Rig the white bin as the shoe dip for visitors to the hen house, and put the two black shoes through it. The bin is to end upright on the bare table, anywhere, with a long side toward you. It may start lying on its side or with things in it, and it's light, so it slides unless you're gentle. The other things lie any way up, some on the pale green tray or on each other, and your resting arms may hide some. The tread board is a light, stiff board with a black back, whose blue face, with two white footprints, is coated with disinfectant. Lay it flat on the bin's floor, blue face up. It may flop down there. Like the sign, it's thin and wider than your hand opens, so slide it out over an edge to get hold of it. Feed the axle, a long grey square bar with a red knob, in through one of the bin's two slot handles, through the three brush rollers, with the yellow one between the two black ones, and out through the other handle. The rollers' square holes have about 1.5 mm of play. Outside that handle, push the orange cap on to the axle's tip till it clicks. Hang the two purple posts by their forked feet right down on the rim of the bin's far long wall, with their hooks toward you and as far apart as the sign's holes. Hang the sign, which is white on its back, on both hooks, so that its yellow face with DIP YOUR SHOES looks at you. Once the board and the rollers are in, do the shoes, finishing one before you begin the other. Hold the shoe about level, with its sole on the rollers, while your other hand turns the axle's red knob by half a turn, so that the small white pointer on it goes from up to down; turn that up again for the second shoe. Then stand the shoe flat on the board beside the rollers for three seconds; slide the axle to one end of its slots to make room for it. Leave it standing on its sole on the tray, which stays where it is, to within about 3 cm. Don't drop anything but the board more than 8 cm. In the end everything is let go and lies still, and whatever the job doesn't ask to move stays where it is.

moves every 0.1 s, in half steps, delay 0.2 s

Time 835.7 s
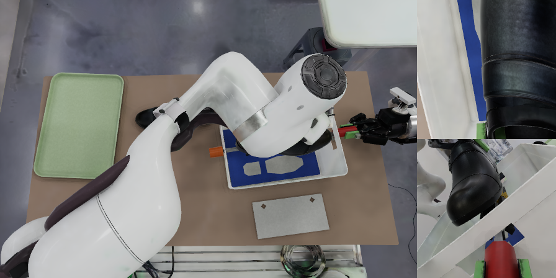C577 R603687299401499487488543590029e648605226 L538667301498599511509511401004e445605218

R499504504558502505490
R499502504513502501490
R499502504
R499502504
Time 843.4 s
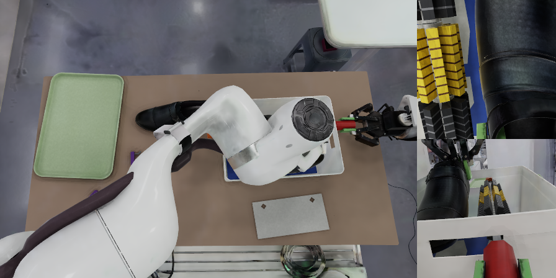C577 R602686305400500498498500600030e649603223 L538681289498599512506512401004e441597213

L500528503
L500522503
L500520503
L500522503
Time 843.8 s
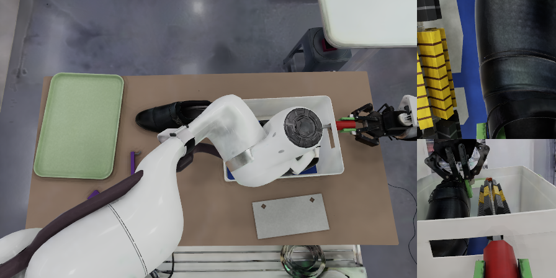C577 R602686305400500498498500600030e649603223 L538688289499599512506512401004e442598214

L500520503
L500514500
L500512500
L501512501
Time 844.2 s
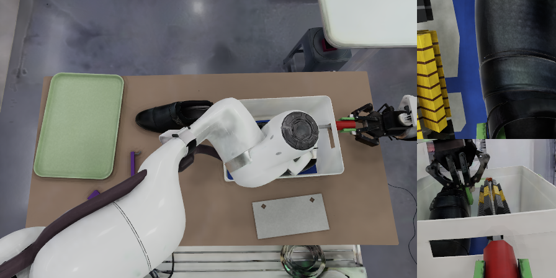C577 R602686305400500498498500600030e649603223 L538691288499599512506512401004e442599214

L500514503
L500514503
L500510503
L501508501
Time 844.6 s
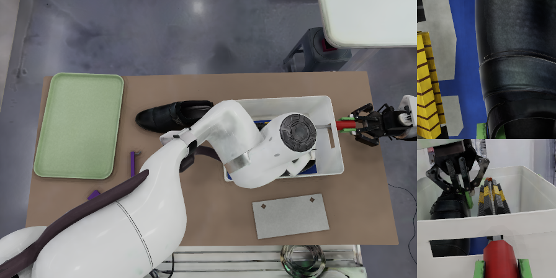C577 R602686305400500498498500600030e649603223 L538694288499599512506512401004e442599214

L501506501
L501506501
L501504501
hold
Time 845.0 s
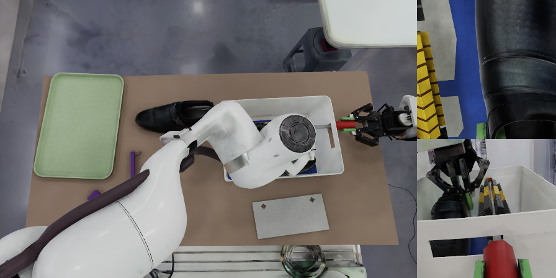C577 R602686305400500498498500600030e649603223 L538694288498599512506512401004e443599214

hold
L501502501500500500514
L501502501500500500510
L500500500500500500509
